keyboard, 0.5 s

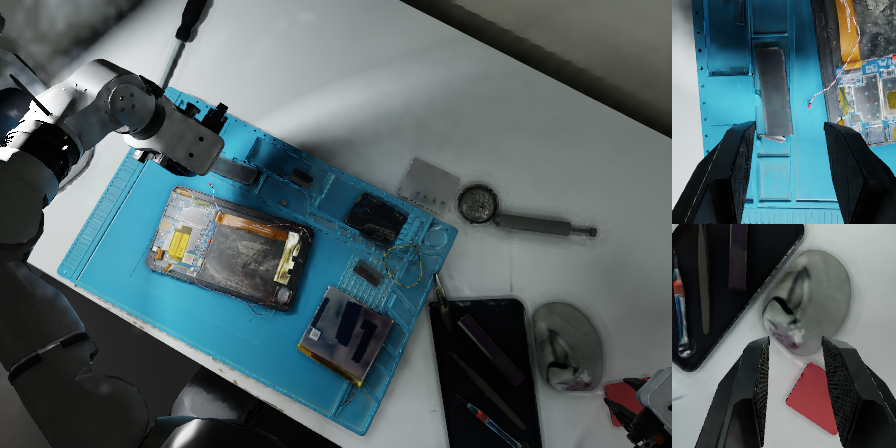R 316 752 -45, -40 81 43, 75 1 67, 27. L -168 784 237, 34 93 -11, -50 9 -86, 37. Camera 861, 0 98 19, 100 0 0

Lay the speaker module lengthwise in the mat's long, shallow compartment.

R> x1 L> s1 x1
